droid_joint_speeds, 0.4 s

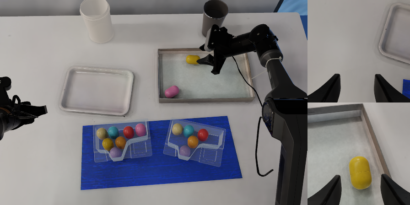R joints 2 146 -124 47 64 -97, 556 -158 66, 26 64 -72, 96 -24 13, 45. L joints 12 69 -48 0 42 0, 294 361 187, 50 14 -85, 22 -98 -4, 40. Camera 9 1 855, 42 1 -91, 0 -100 -1

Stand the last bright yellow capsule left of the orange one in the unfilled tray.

[0.00, 0.00, 0.01, 0.00, -0.01, 0.00, 0.54, 0.00, 0.00, 0.00, 0.00, 0.00, 0.00, 0.61]
